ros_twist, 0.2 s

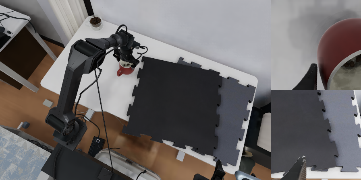R 100 -311 357, 75 2 -66, 4 -100 2, 100. L 438 249 103, -2 0 -100, -16 -99 0, 89. Camera 6 -2 964, 33 15 -93, 41 -91 0

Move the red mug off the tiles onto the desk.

right_twist: {linear: {x: 0.000, y: 0.000, z: 0.000}, angular: {x: 0.00, y: 0.00, z: 0.00}}
right_gripper: {position: 0.100}
left_twist: {linear: {x: -0.043, y: 0.126, z: -0.001}, angular: {x: 0.01, y: 0.04, z: -0.04}}
left_gripper: {position: 0.048}
